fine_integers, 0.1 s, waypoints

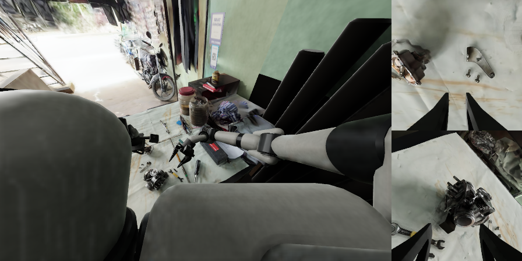R 326 158 118, -65 61 -45, 34 76 55, 48. L 399 349 106, 1 1 -100, -98 -22 -1, 17. Base. Camera 63 58 617, 70 -1 -72, 0 -100 1
32601,15775,11817,-950,-21539,-8672,4788,39860,34854,10613,-24438,19508,-10,1680,0,0,0

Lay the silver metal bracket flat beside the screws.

done
